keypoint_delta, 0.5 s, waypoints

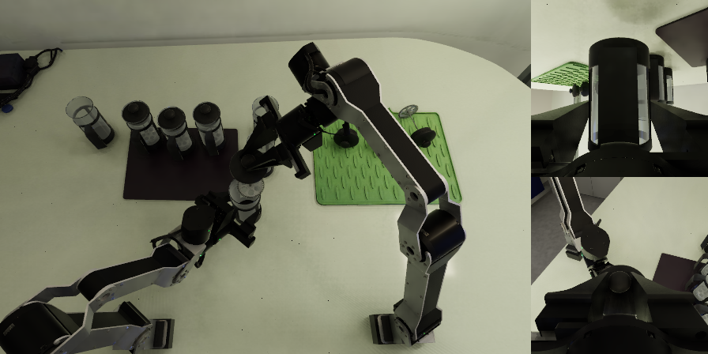R -37 534 284, -79 52 -32, -38 -1 92, 26. L -54 754 285, 57 45 69, -77 0 64, 69. Camera 867, -1 91 42, 100 1 0

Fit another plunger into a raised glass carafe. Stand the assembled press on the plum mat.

R491500503489494522509496474 L507496500533496475469497527
